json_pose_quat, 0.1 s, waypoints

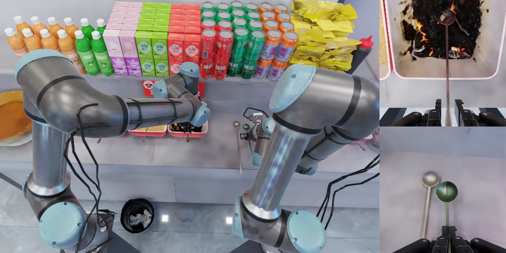R 474 -305 61, 38 3 -92, 9 -100 1, 5. L 452 1 152, -24 -1 -97, 0 -100 1, 23. Camera -132 1 1052, 56 -1 -83, 2 -100 3
{"right": {"position": [0.474, -0.305, 0.061], "rotation": [0.005, -0.980, -0.043, -0.197], "gripper": 0.005}, "left": {"position": [0.452, 0.001, 0.152], "rotation": [0.003, 0.993, 0.001, -0.119], "gripper": 0.023}}

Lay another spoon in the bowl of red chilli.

{"right": {"position": [0.475, -0.309, 0.068], "rotation": [0.011, -0.980, -0.042, -0.197], "gripper": 0.000}, "left": {"position": [0.451, -0.005, 0.152], "rotation": [0.002, 0.992, 0.004, -0.122]}}
